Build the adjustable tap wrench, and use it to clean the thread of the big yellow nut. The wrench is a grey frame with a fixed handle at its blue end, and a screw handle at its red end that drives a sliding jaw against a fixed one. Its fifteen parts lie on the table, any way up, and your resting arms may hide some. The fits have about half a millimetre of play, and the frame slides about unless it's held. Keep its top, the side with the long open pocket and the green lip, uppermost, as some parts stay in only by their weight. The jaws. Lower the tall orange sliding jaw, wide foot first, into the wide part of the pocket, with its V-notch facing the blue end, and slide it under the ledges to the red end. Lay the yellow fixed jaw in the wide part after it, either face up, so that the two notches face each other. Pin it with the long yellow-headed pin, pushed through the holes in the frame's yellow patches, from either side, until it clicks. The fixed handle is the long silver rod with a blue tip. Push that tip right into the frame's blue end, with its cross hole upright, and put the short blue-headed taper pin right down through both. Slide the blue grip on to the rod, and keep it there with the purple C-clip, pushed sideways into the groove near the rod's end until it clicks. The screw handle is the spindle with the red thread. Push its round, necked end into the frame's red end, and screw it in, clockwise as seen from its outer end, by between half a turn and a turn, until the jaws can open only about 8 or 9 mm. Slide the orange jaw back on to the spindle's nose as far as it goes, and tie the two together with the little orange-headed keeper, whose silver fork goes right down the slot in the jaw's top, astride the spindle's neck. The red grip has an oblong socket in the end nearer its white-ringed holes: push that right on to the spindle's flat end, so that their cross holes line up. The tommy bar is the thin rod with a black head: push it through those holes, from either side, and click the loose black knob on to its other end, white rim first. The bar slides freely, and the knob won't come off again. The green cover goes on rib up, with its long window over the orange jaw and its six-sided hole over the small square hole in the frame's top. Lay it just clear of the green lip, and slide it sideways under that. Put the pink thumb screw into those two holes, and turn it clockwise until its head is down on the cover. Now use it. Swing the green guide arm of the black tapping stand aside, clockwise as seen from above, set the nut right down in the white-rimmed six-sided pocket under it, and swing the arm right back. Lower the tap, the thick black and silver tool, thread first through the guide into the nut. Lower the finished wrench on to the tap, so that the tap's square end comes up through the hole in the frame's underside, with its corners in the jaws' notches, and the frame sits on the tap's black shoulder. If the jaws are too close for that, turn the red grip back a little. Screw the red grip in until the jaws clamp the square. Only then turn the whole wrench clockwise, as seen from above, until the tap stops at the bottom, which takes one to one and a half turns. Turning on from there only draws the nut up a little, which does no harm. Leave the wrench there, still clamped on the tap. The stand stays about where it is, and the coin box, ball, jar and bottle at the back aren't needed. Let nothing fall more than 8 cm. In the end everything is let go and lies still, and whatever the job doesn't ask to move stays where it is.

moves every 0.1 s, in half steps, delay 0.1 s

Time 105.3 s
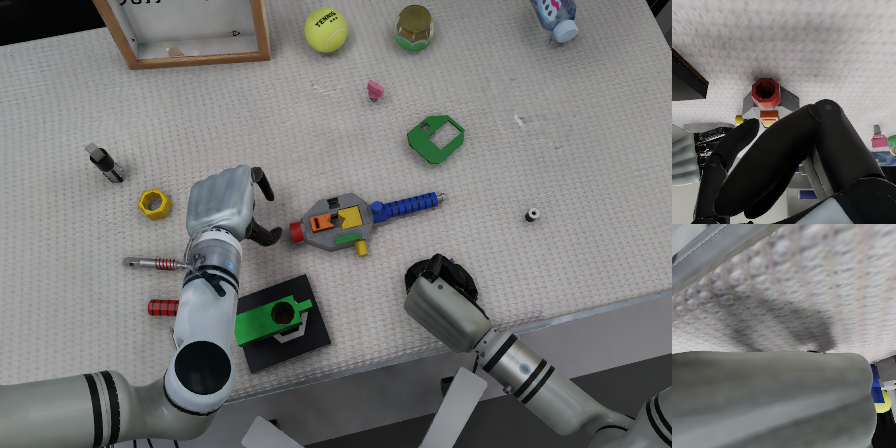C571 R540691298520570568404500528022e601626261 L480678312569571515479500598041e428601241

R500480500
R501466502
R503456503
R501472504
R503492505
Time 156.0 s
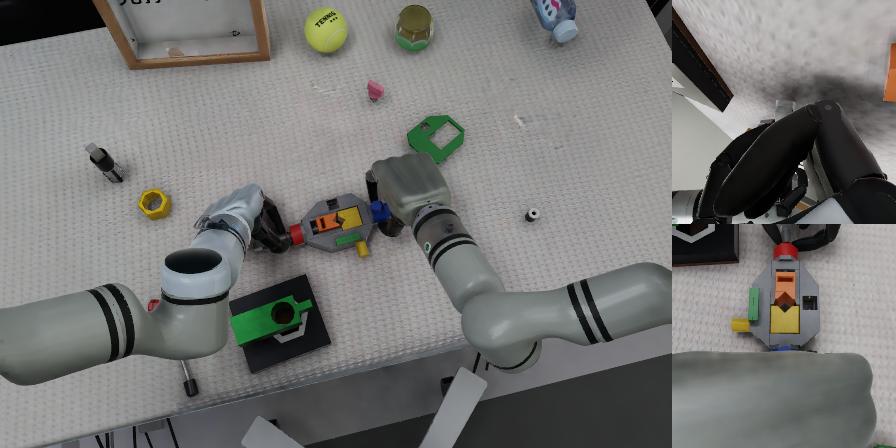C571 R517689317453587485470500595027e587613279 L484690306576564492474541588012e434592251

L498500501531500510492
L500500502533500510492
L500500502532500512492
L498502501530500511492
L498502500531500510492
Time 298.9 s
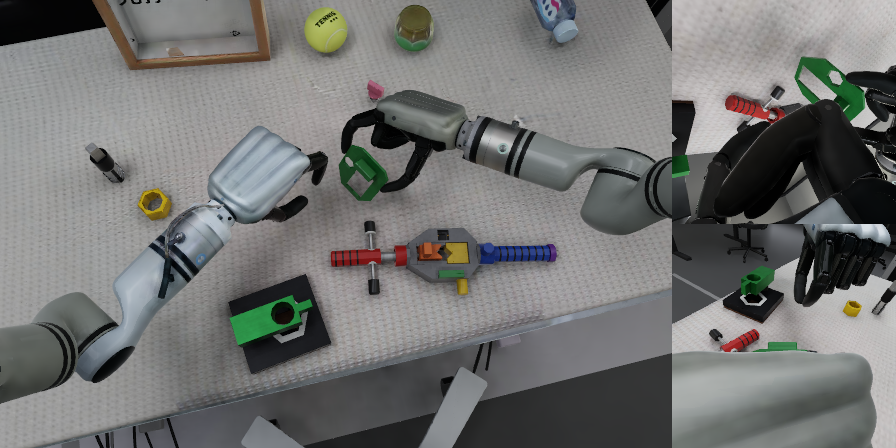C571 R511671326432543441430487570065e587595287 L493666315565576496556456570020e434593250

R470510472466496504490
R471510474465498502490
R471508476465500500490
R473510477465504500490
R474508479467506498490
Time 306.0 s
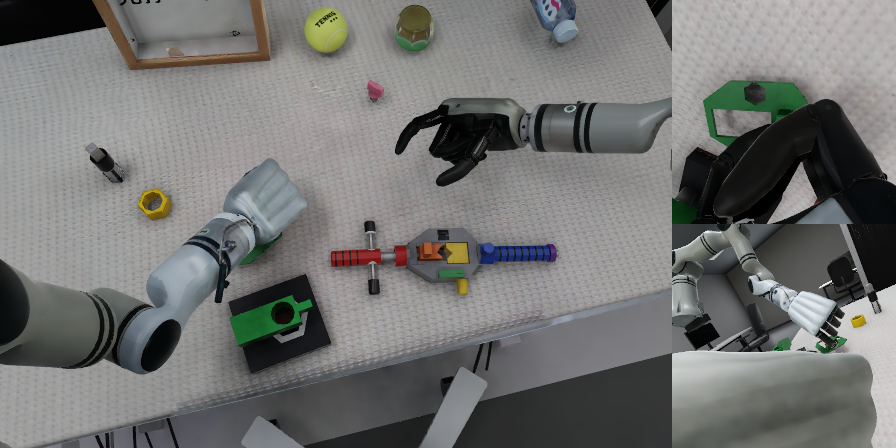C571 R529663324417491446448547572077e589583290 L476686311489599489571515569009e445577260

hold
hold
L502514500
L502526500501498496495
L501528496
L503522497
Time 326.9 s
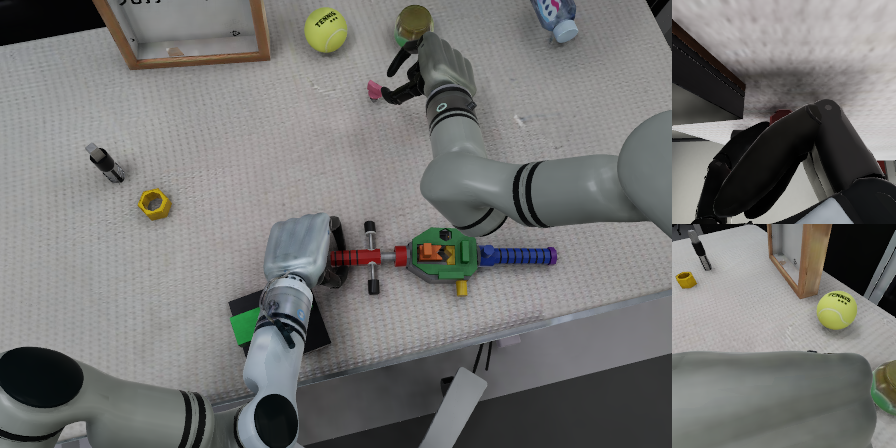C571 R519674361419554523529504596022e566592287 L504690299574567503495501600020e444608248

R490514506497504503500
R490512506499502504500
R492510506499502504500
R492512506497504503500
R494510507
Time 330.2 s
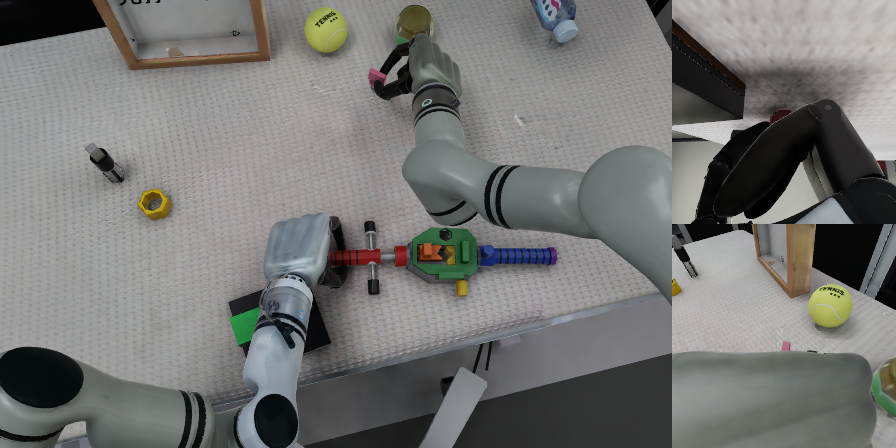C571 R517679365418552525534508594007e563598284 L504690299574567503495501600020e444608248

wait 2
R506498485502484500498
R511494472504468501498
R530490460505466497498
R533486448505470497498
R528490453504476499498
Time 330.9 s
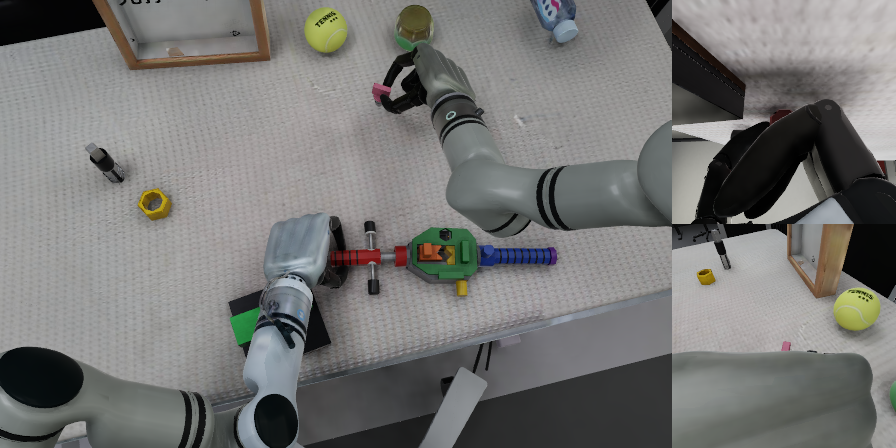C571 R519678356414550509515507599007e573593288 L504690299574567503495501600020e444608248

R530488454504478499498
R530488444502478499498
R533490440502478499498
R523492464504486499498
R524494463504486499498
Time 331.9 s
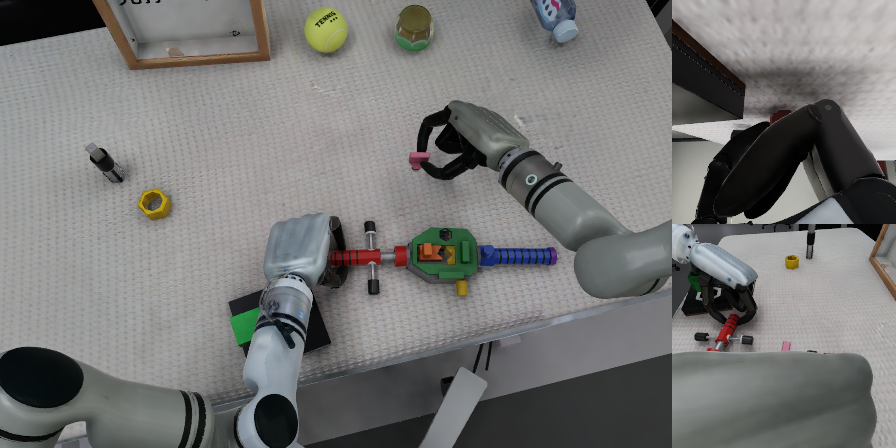C571 R530674330415550482481503598007e598587287 L504690299574567503495501600020e444608248

R535502434502478499498
R522500460502486500498
R518502467502486499498
R518502461502482499498
R520502462502482499498
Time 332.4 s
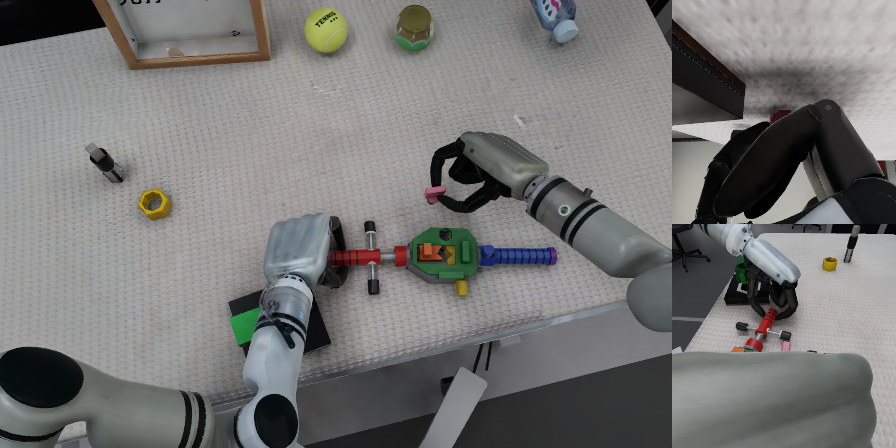C571 R535674317419550469465502594007e606587284 L504690299574567503495501600020e444608248

R516502469502484500498
R513502479502488500498
R512508484502488499498
R509510488502488499498
R509512490502488499498
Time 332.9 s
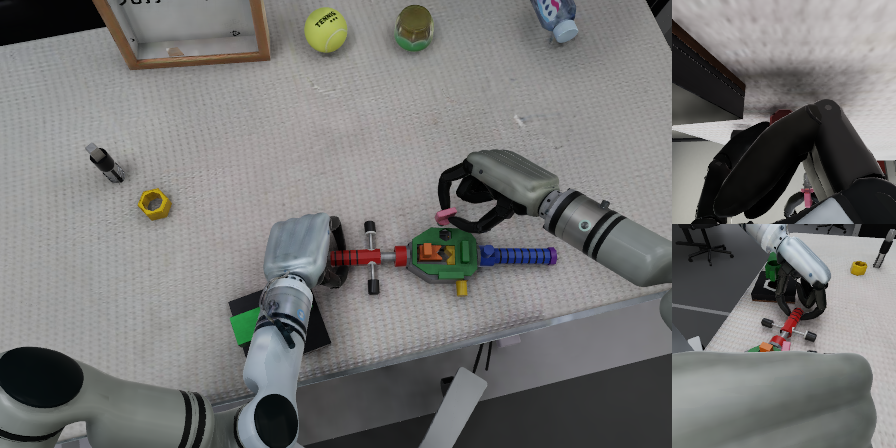C571 R538675310423550460454500589007e609587283 L504690299574567503495501600020e444608248

R507512489500488498498
R507512489500488498498
R505512489502486499498
R504510491502490499498
R503506495
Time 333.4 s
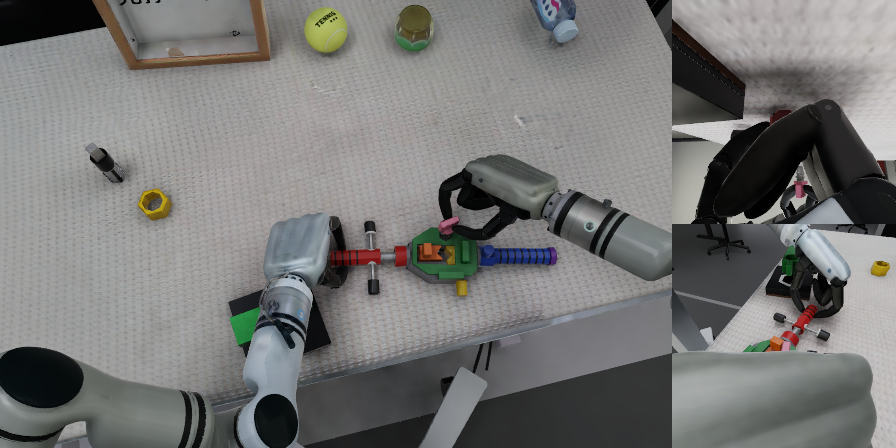C571 R540677308428550453445499583007e609588282 L504690299574567503495501600020e444608248

hold
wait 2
R502504500502514500498
R502506500504530501498
R500504498499524504498
R500500500497508503498
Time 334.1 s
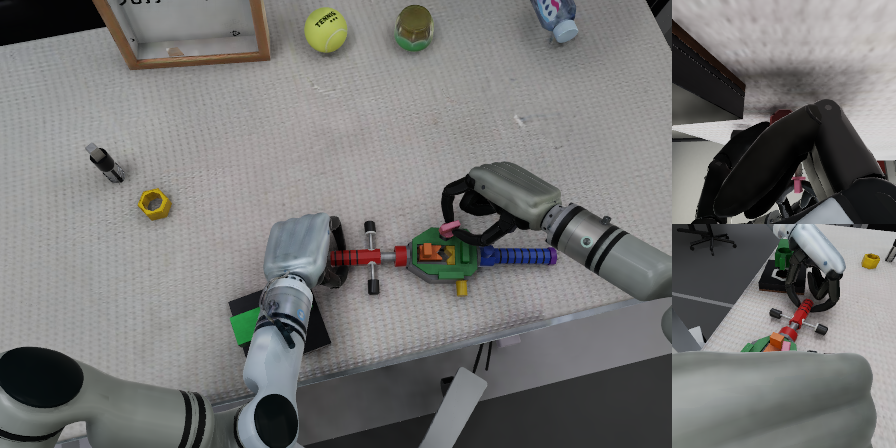C571 R540679307424552461454498589007e611591281 L504690299574567503495501600020e444608248

hold
hold
hold
R501500502502502499498
hold
R500504502
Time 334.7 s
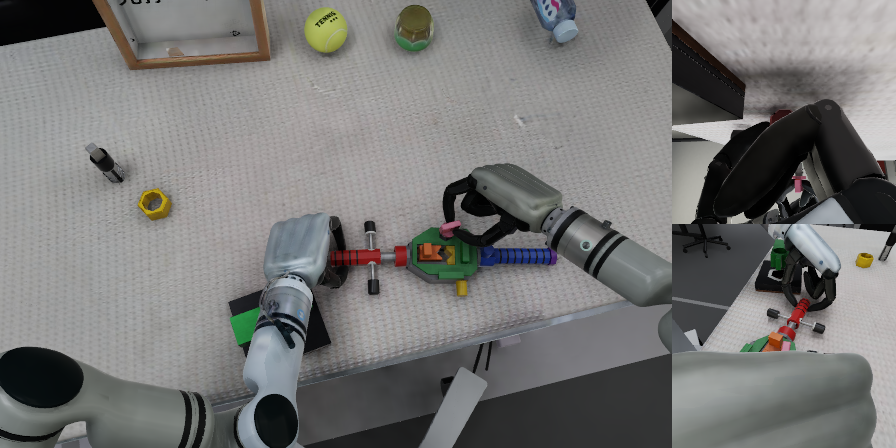C571 R540679308423552463456497590007e611592280 L504690299574567503495501600020e444608248

R498508500
R500512500
R500512498
R500508498
R500502498
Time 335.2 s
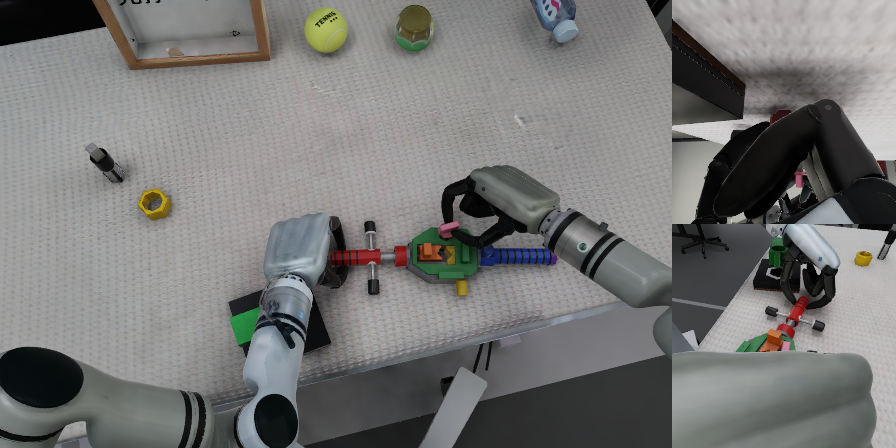C571 R540680308422551464456497590007e611594280 L504690299574567503495501600020e444608248

hold
hold
R502506500
R500510500
R500514500
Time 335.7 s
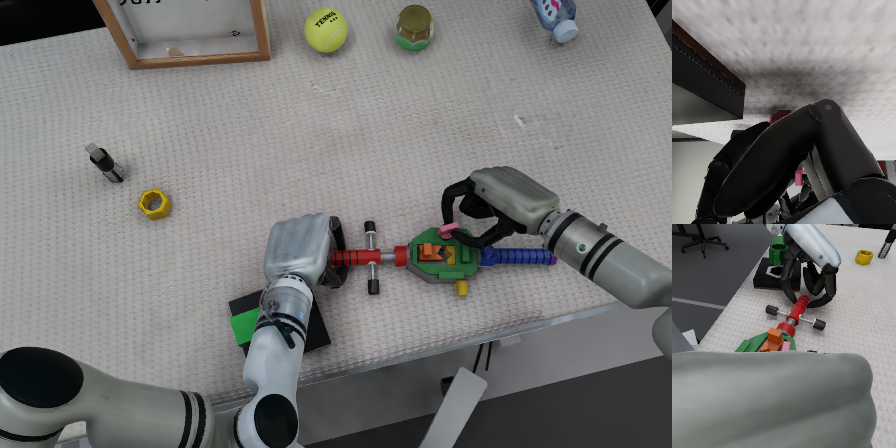C571 R540681308422552464456497590007e611595280 L504690299574567503495501600020e444608248

R500514498500500502498
R500508498
R500508498
R500508498
R501508496
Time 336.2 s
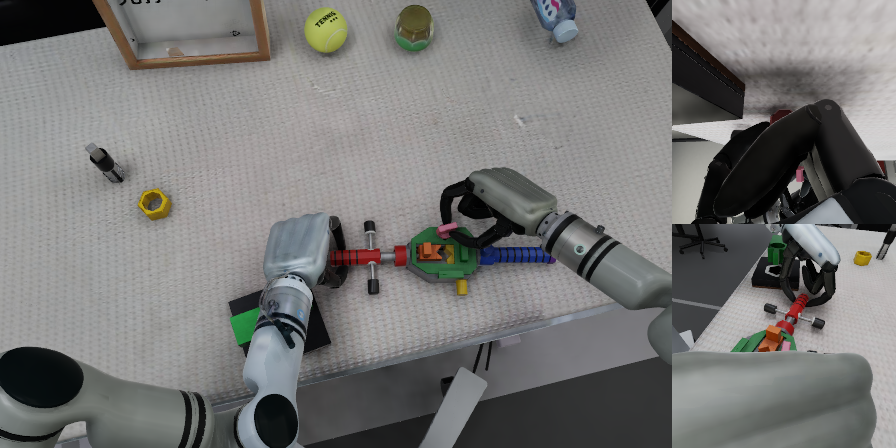C571 R540682308421550464457496590007e610597279 L504690299574567504495501600020e444608248

R503508497
R503508497
R501508496
R501508496
R503508497
R503508497
R503508497
R503508497
R503508497
R501506496
R501504494
R499504496
R497504497
R498504501
R499504504
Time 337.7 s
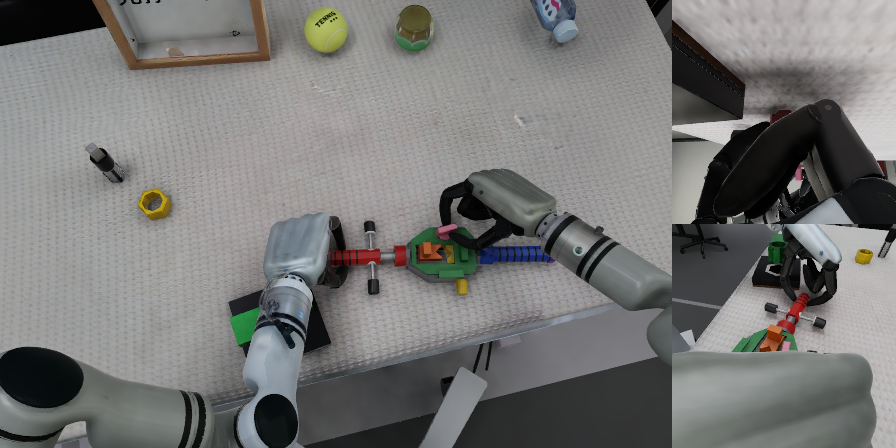C571 R540683308422551464456496590007e610597279 L504690299574567503495501600020e444608248

R501504504
R503504503
R504504501
R506504499
R505506497
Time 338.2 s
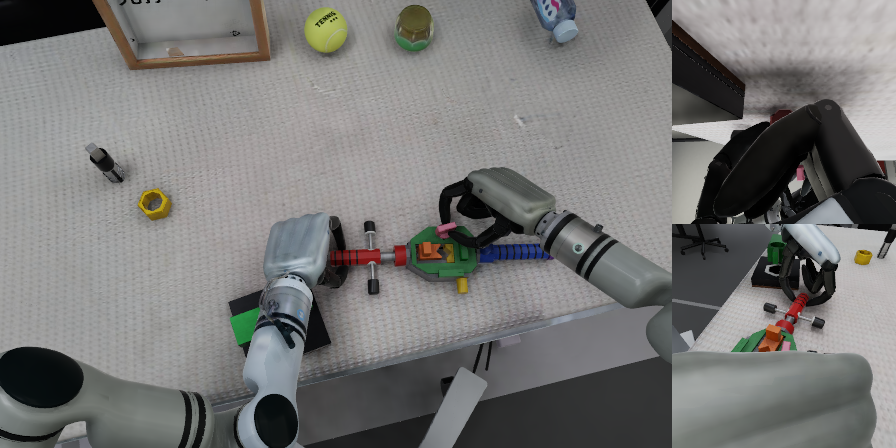C571 R540683308421550464456496590007e610597279 L504690299574567503495501600020e444608248

R505506495
R503506495
R499506494
R500506498
R500506500
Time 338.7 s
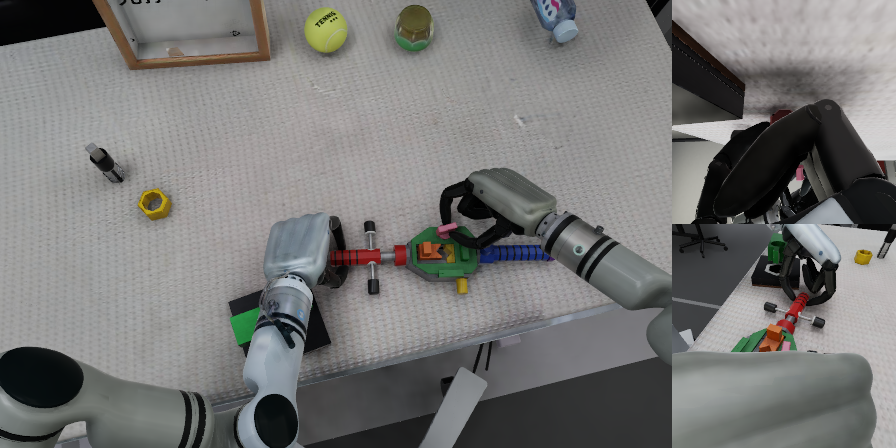C571 R540683308421551464456496590007e610597279 L504690299574567503495501600020e444608248

R500506498
R500506498
R500506498
R500506498
R500506498
R500506498
R500506498
R500506498
R502506499
R502506499
R502506499
R500506498
R500506498
R500504498500512500498
R500502500500526500498
R502502499498534501498
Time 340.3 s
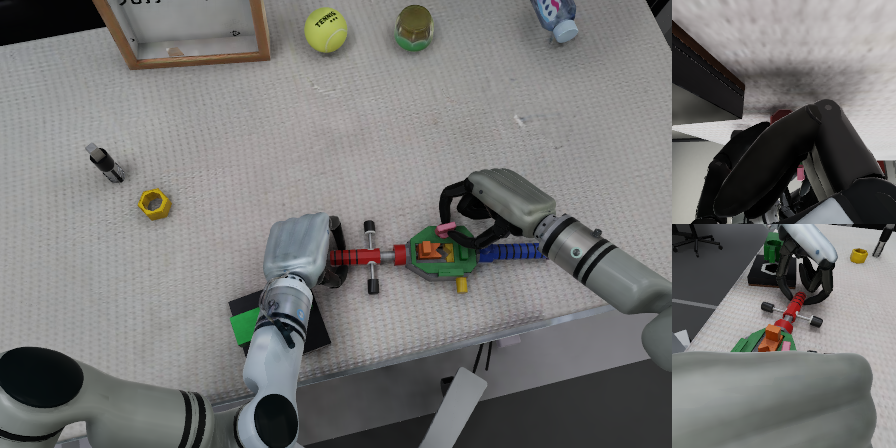C571 R539683308420551469461495592007e610599278 L504690299574567504495501600020e444608248

R502502499498534501498
R502502499500534502498
R500500500500536502498
R500500500500536502498
R502498500500534502498
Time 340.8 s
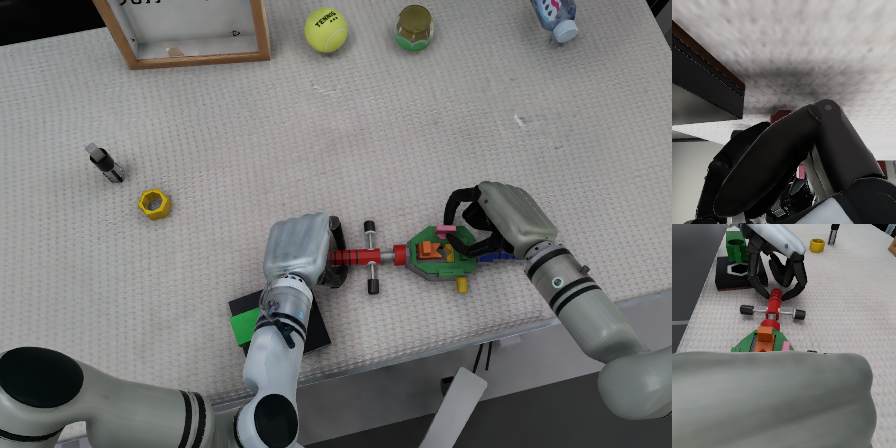C571 R540684308414551494490495599007e609610273 L504690299574567504495501600020e444608248

R502498500500534502498
R500498500500534502498
R500498500500522502498
R502498500500508502498
hold
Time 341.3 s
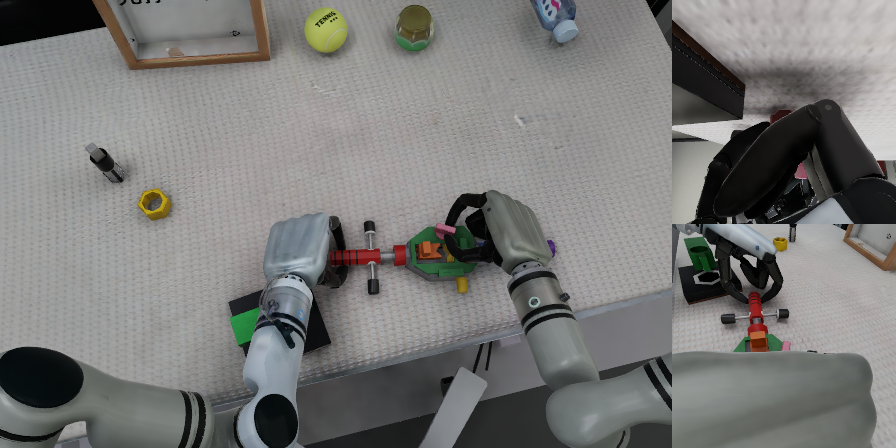C571 R539683308415550514514496599007e604620268 L504690299574567504495501600020e444608248

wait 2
R501500502500500500514
R500500500500500500506
R502498499500500500514
R504494499500500500516
R504474499502496499509
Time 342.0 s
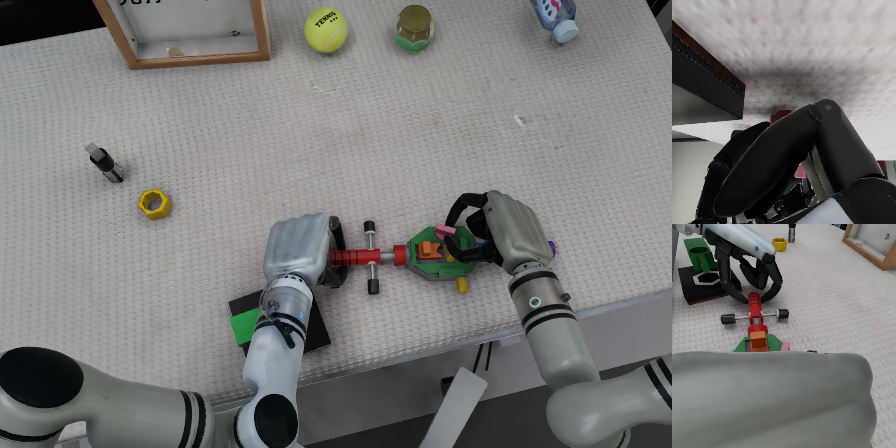C571 R540683308415550514514496599013e604619268 L504690299574567504495501600020e444608248

R502456500505492497500
R500464502508480494505
R500480502511470488505
R500488500512466486505
R498488500511466488505
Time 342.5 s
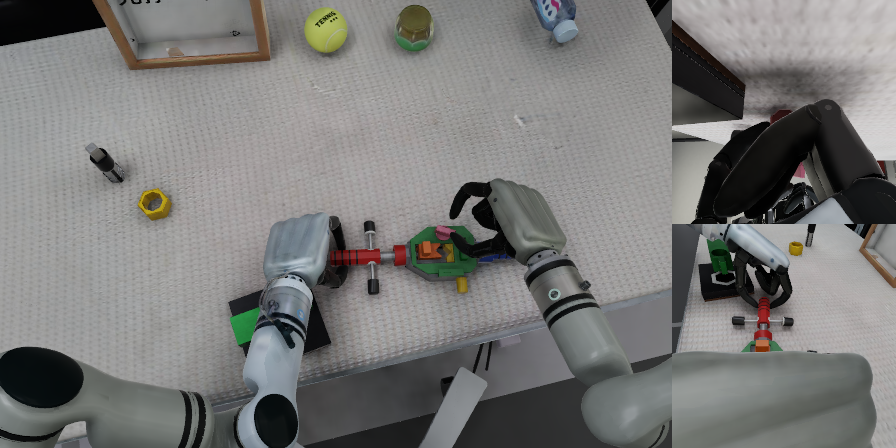C571 R540676308416555504498490599018e608611272 L504690299574567504495501600020e444608248

R498490500511466488505
R498492500514464487505
R498492500514464487505
R500492502512466486500
R500492502512466486505
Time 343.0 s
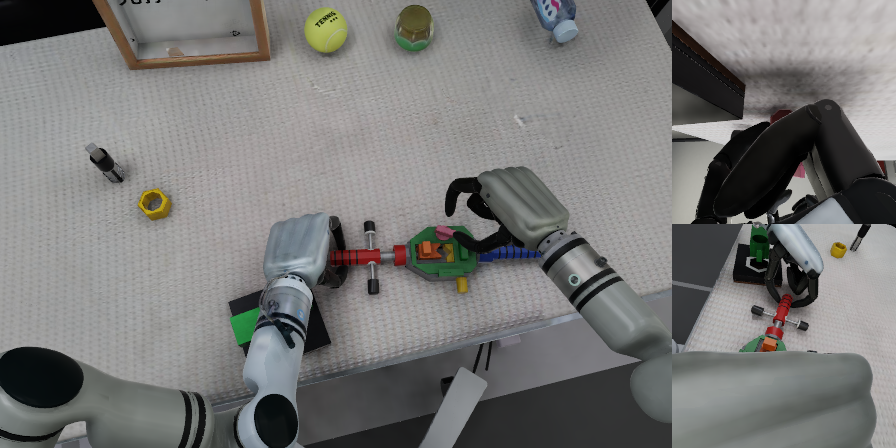C571 R540673308424564486467481592021e611600278 L504690299574567504495501600020e444608248

R500494500514466487505
R498496500514464487505
R498496500511464488505
R500498502512466486505
R500500500514466487505
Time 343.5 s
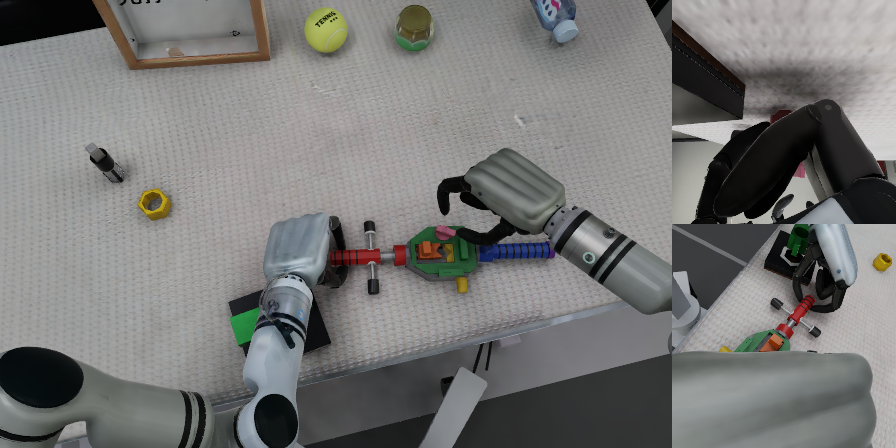C571 R539672308438573472438477575024e609590282 L504690299574567504495501600020e444608248

R498498500514466487505
R500500500514466487500
R498500501512464486505
R500502500512464486505
R500502500514466487505
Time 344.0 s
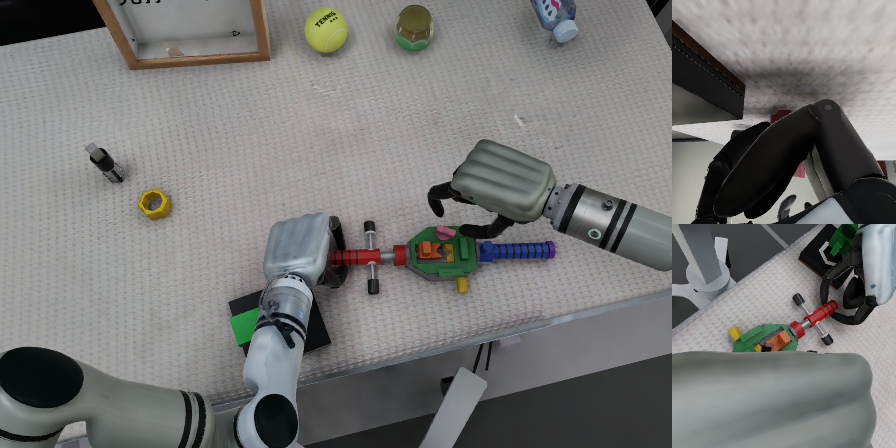C571 R539671308456582464417478551027e605583285 L504690299574567504495501600020e444608248

R500506500514466487505
R498506500514466487505
R498506500514464487500
R499506498512464486505
R498506500514466487500
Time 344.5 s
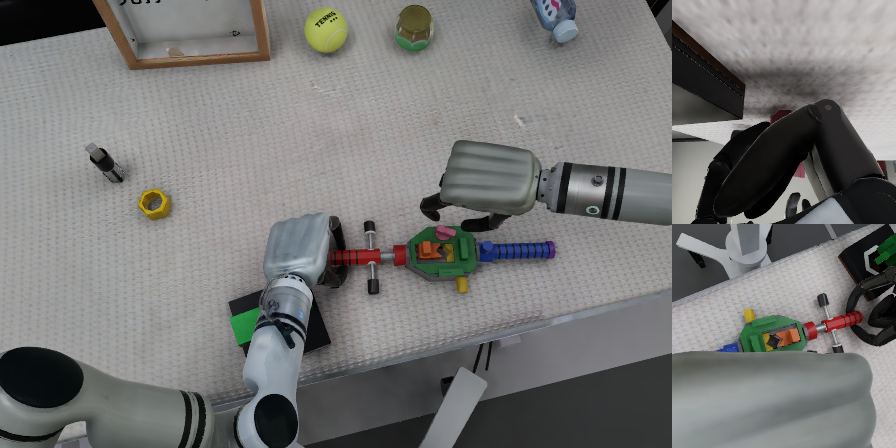C571 R539672308478590463403484520030e598580288 L504690299574567504495501600020e444608248

R496508499513466489500
R498510500511466488500
R499512498511464488500
R499512498511464488500
R499518496511470488500
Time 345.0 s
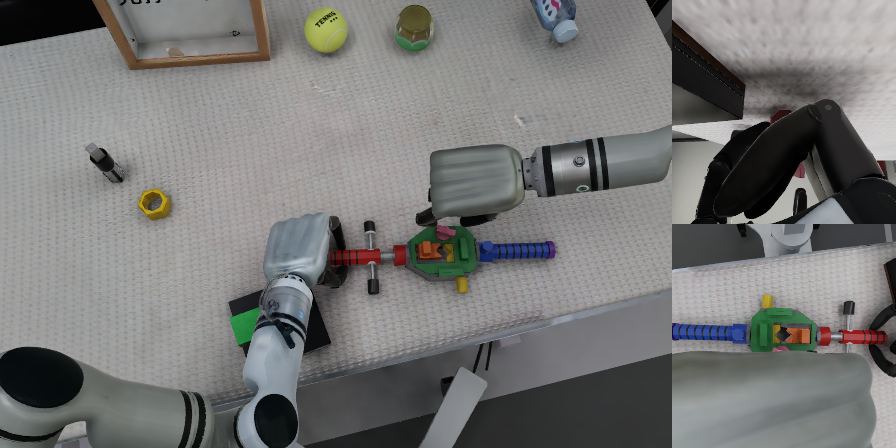C571 R539674308498595470401494489031e591581290 L504690299574567504495501600020e444608248

R499522498513474491500
R500524498507484496500
R500520498
R503518497
R500516498
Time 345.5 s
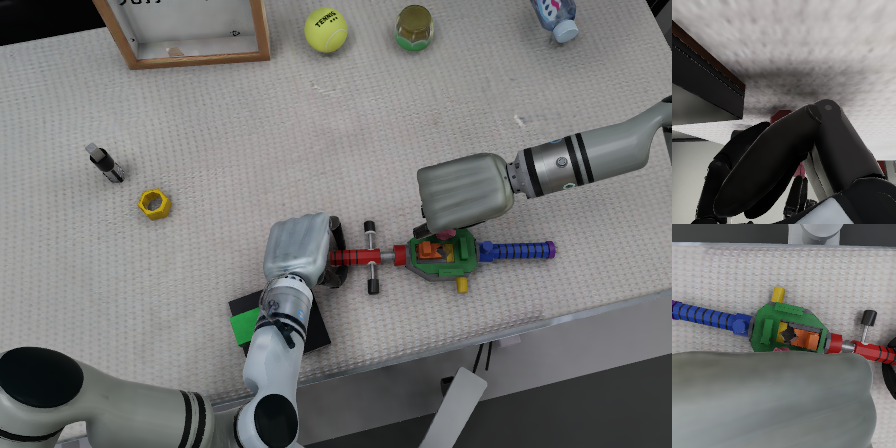C571 R538679308506597476403500474031e587585290 L504690299574567504495501600020e444608248

R500516498
R500512498500500500491
R502508500500500500491
R500504502500500498471
R500502500500500498474
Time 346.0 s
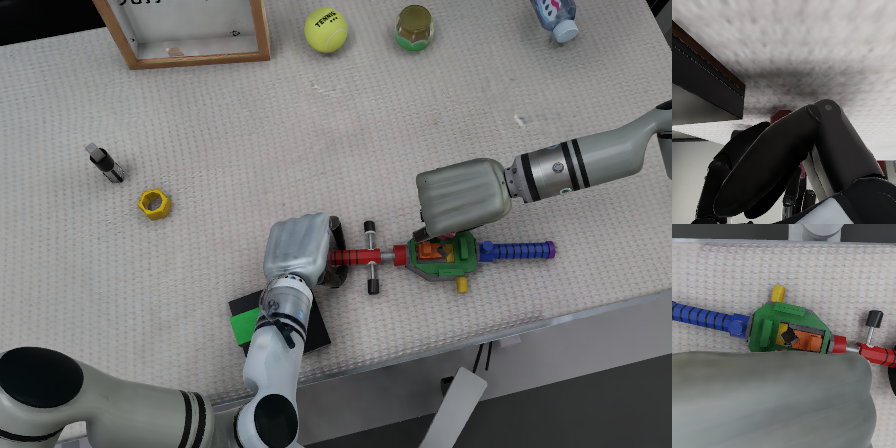C571 R538682308506597476403500474018e587588289 L504690299574567504495501600020e444608248

hold
hold
hold
R502502500500514500498
R500504500500526500498
R501504502500532500498
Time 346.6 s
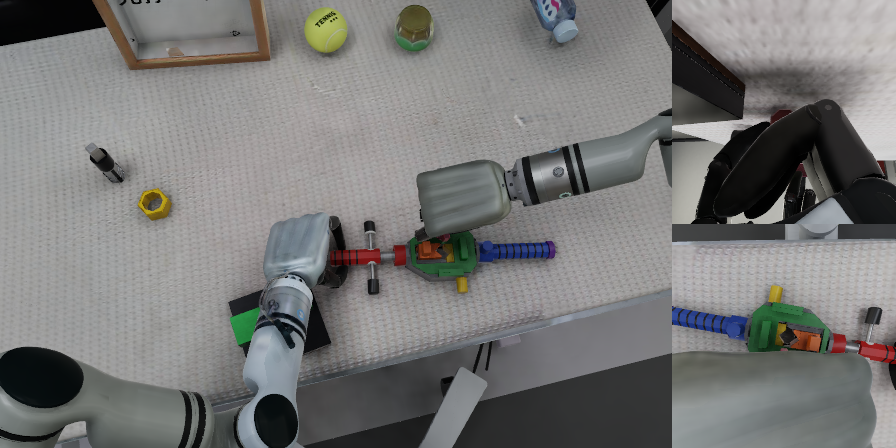C571 R538682308505597476402500480007e588586290 L504690299574567504495501600020e444608248

R501504502500532500498
R501504502498534500498
R502504500498532500498
R502504500498520500498e524492496
R502504500499506498498e515498497
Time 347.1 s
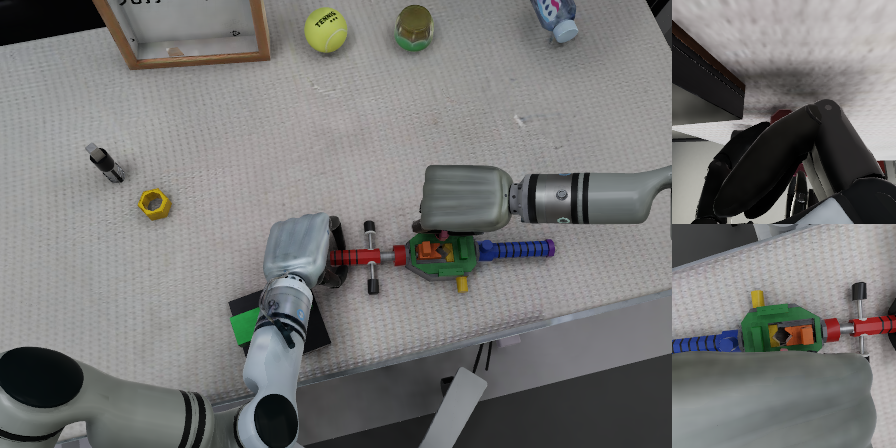C571 R538682308497597476400499507007e592580289 L504690299574567504495501600020e444608248

R502504500
R502504499
R502504499
R502504499
R502504499
R502504499
R502504499
R502504499
R502504499
R502504499
R502504499
R500502500500516500498
R500502502502532500498
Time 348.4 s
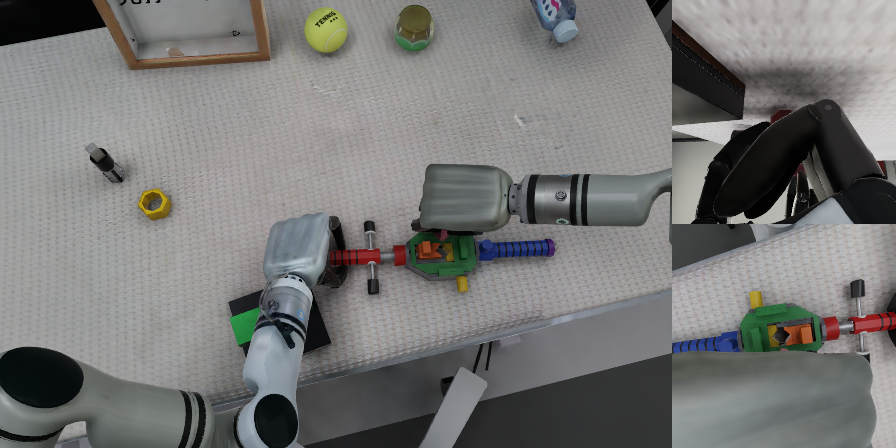C571 R538682308497597477400499510007e595580289 L504690299574567504495501600020e444608248

R500502500498538500498
R500502500496538501498
R502504500498538501498
R502504500498538501498
R500502500497540503498
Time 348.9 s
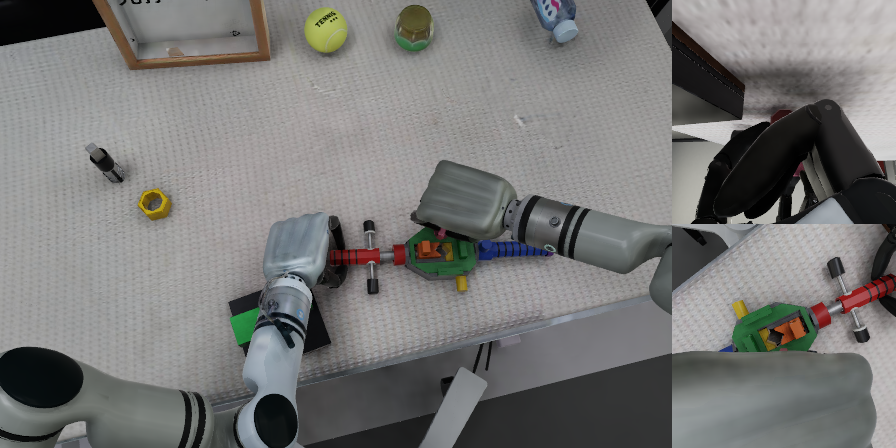C571 R538682308490598480408499540007e600582287 L504690299574567504495501600020e444608248

R500502500497538503498
R500502500497538503498
R498502500500538502498
R498502500500540502498
R499502498497540503498
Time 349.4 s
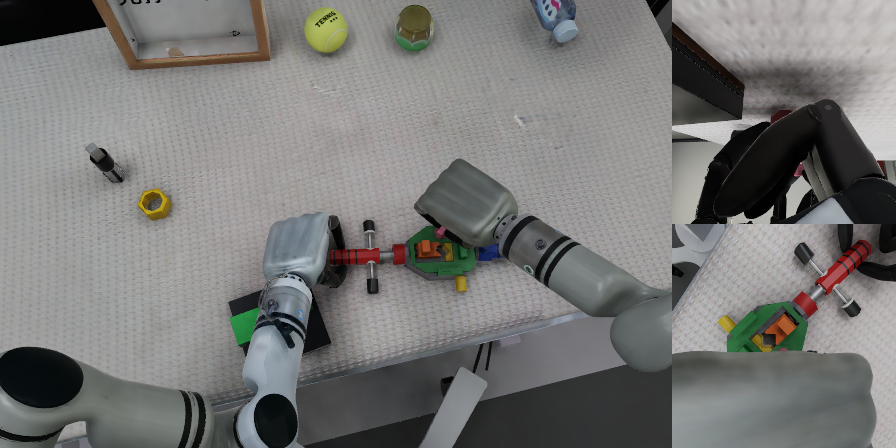C571 R538682309483597485427498568007e599590286 L504690300574567504494500600020e444608248

R500502498497538503498
R500502500499538504498
R500502500500538502498
R500502498500538502498
R500504500500538502497
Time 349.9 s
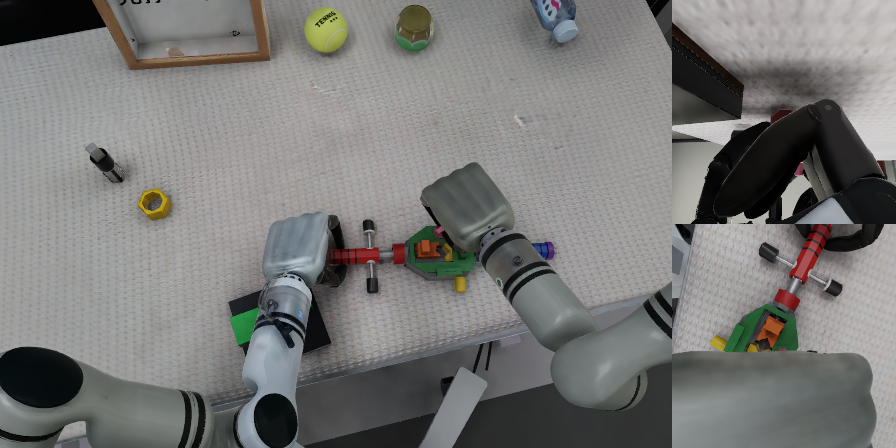C571 R538682309478597492453497588007e593602284 L504690300574567504494500600020e444608248

R500504500500538502497
R500502500500522502497
R500502500500508502497
hold
hold
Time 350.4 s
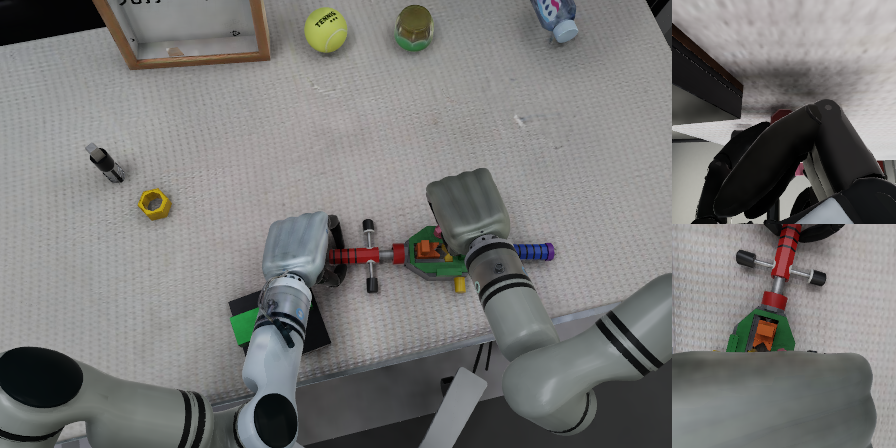C571 R538682309476597496471496596007e587609281 L504690300574567504494500600020e444607248

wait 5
R500502500500500500514
R500502500500500500506
R500498500500500500515
R500494498500500500516
R508486502500500500509
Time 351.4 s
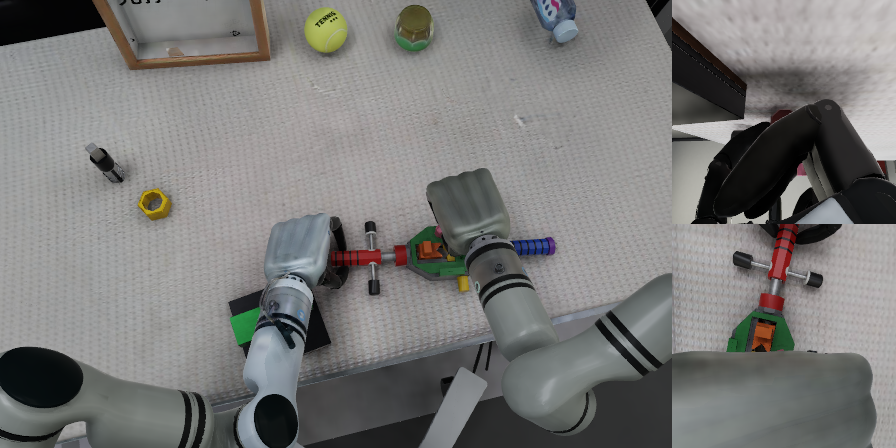C571 R538682308476597496471497596014e587609282 L504690299574567503495501600020e444608248

R517480508 L495500503
R528472511 L495500503
R533468510 L495500503
R524480510 L497500503
R511492505 L497500503
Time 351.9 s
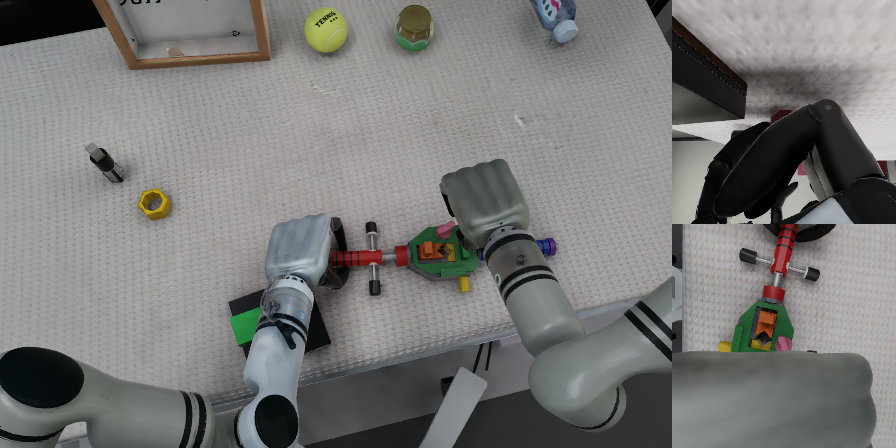C571 R542677310475597496471497596018e591605283 L505690299574567503495501600020e444608248

L497500503
hold
R503498503
R503498503
hold
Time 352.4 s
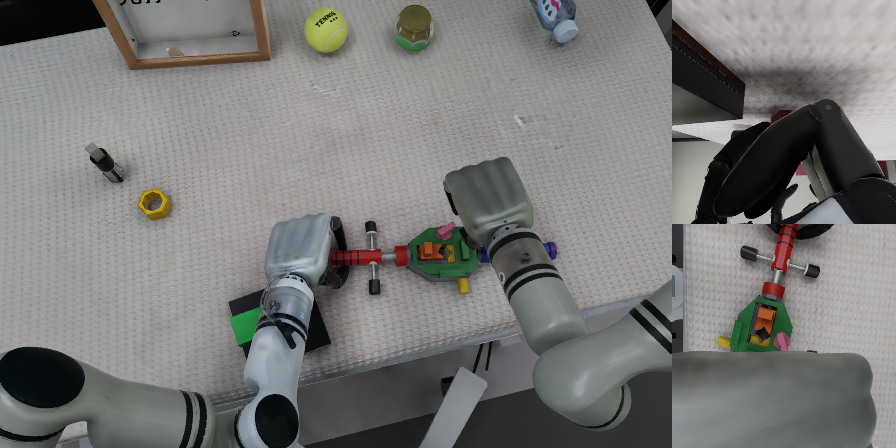C571 R543677310475597496471497596018e592603283 L504690299574567503495501600020e444608248

hold
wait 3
R498490500495496513500
R496480499488490524500
R500480502485488527500
R496484499485488527500
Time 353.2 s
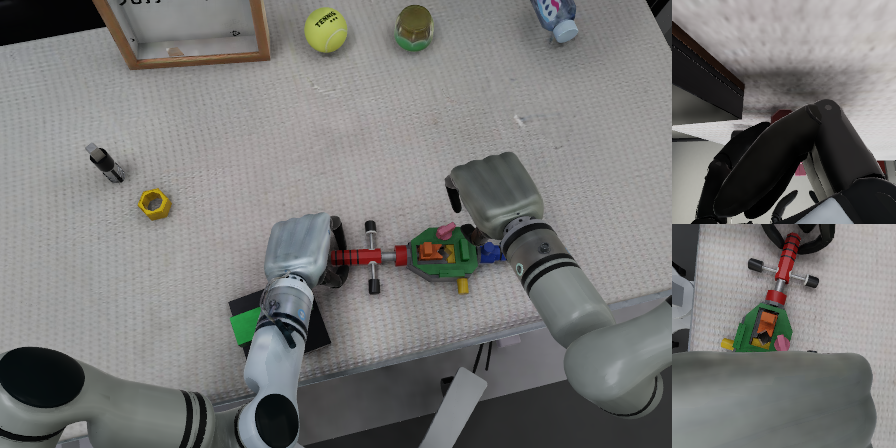C571 R543674310464593490468498595018e599598283 L504690299574567503495501600020e444608248

R497488495485488527500
R495490495485488527500
R497498497486488525496
R494502499486488525500
R495508495485486527500
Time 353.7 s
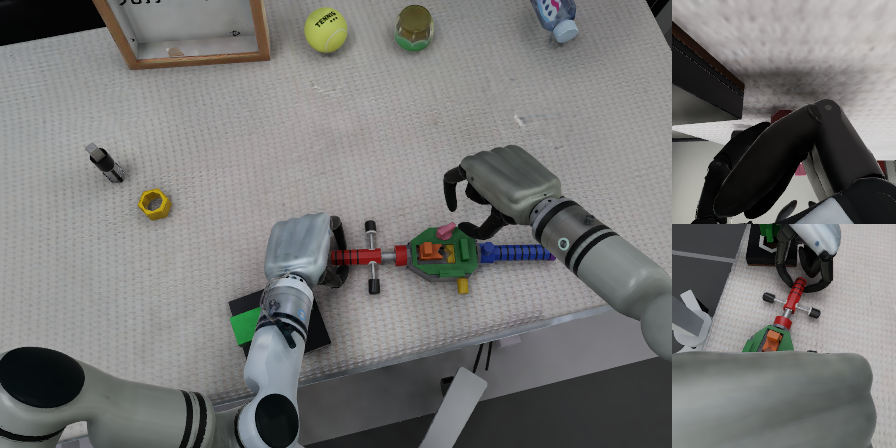C571 R540671309443577473459501591018e615587279 L504690299574567503495501600020e444608248

R495510497487486528500
R499520496488486526500
R497524495488486526500
R499532494489488518500
R501534496495490511500
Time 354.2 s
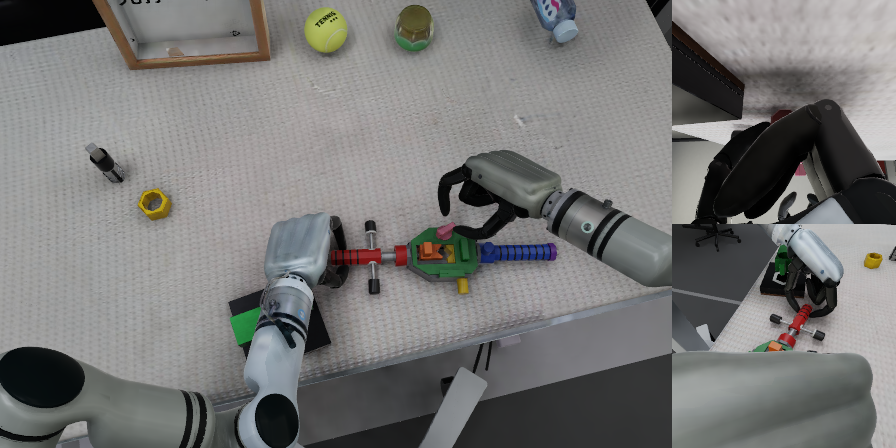C571 R539675308428555457449501586018e624590271 L504690299574567503495501600020e444608248

R499524498498494510500
R499522498
R498518500
R498516500
R498514500
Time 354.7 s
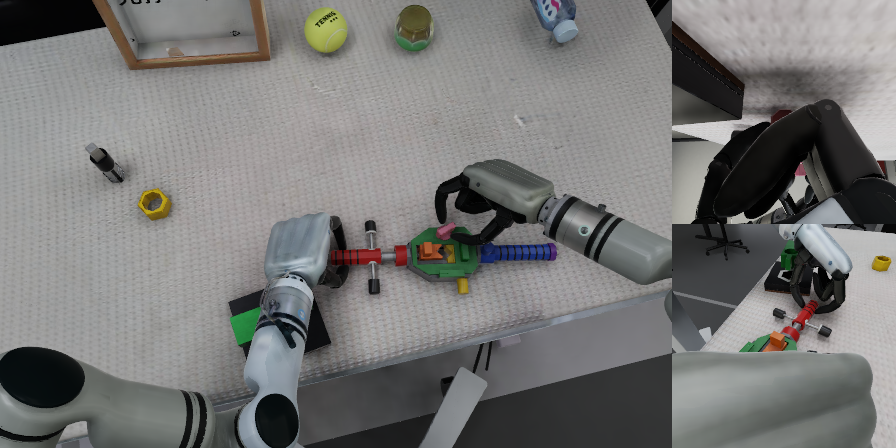C571 R539680308427550454446500584018e622596270 L504690299574567503495501600020e444608248

R500512500
R498508500498500500492
R496506499500500500492
R496504499500500500488
R498502500500500500492
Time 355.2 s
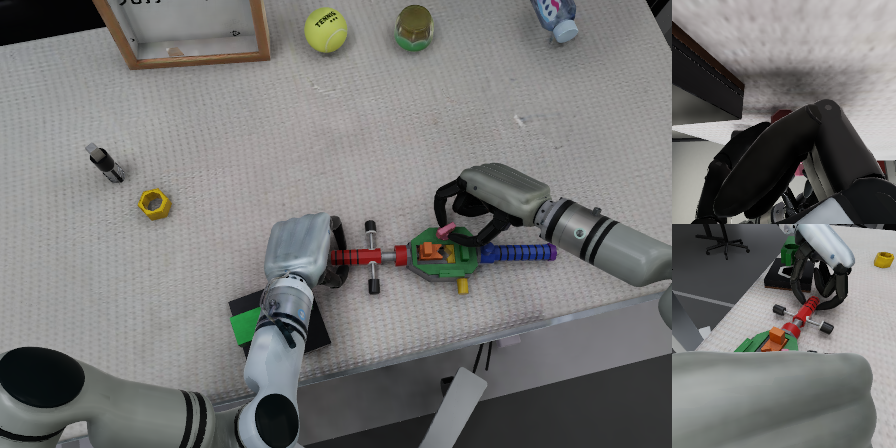C571 R539682308427550453446500584009e622598270 L504690299574567503495501600020e444608248

hold
hold
hold
R500502502500516500498
R500502502500530500498
R502502500495540503498
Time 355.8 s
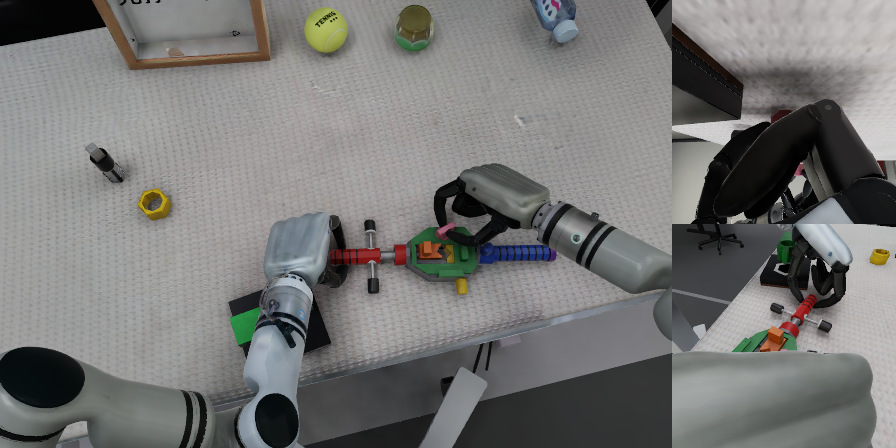C571 R538683308425552459451499587007e622601268 L504690300574567504494500600020e444608248

R502502500495540503498 L503500497
R502502500495540503498 L503500497
R502502500495540503497 L503500497
R503502503497540503497 L503500497
R503502503497540503497e477560461 L503500497
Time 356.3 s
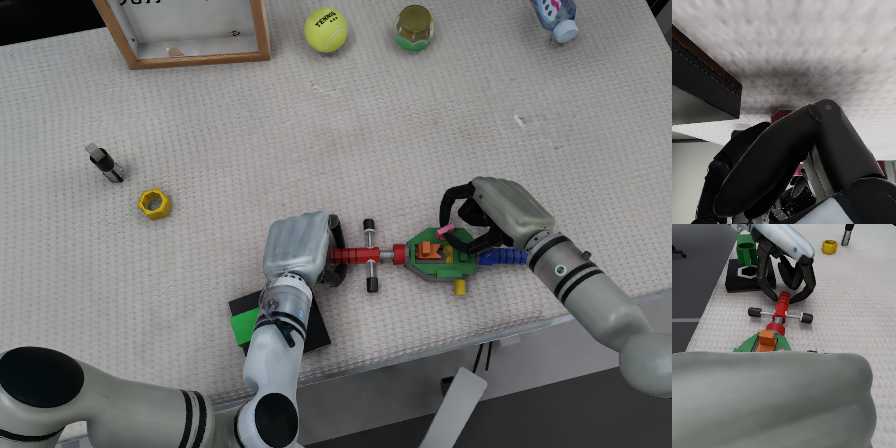C571 R538683308416552485482499598008e622612260 L504690300574568504494500600020e444608248

R503504503497540503496 L503500497
R504504501497540503496 L503500497
R504504501498524501495 L503502497
R504504501498508501495
R504504501
